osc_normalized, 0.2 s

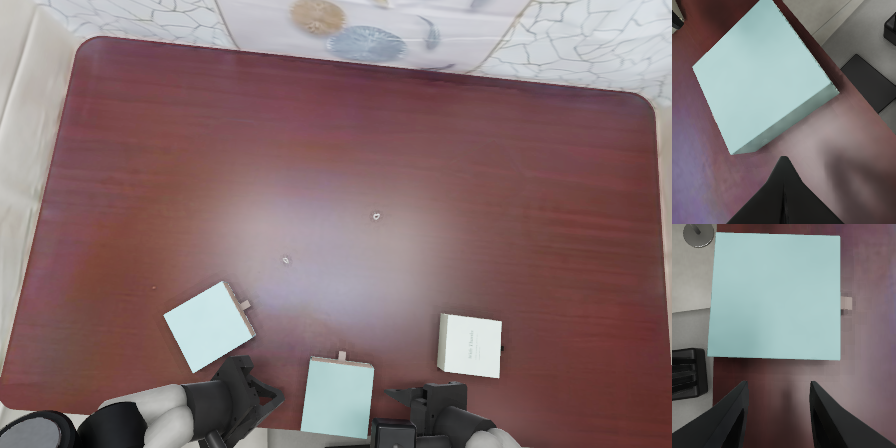R 187 -21 65, 8 54 -84, 99 -16 -1, 35. L 212 131 63, -12 -65 -75, -67 61 -42, 0. Camera 347 67 590, 17 -5 -98, -6 -100 4

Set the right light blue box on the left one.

[-0.011, -0.015, -0.009, -0.003, -0.001, -0.001, 0.19, -0.006, -0.021, -0.002, -0.009, -0.006, -0.012, 1.00]
